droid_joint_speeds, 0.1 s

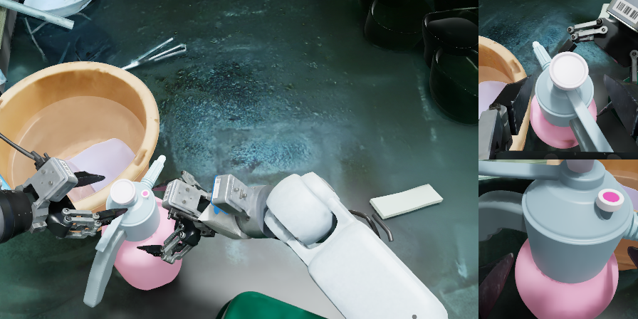R joints -34 72 -14 77 5 -18 -45, 510 125 243, 22 80 -55, 97 -21 9, 101. L joints 47 -30 -2 -104 -38 31 35, 501 161 351, 45 -65 -62, -82 -57 0, 64. Camera 95 -18 1179, 49 -1 -87, -3 -100 0

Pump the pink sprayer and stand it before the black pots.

[0.01, 0.05, -0.03, -0.07, -0.02, 0.02, 0.02, 0.00, -0.03, -0.08, 0.05, 0.02, 0.04, 0.03, -0.03, 0.38]
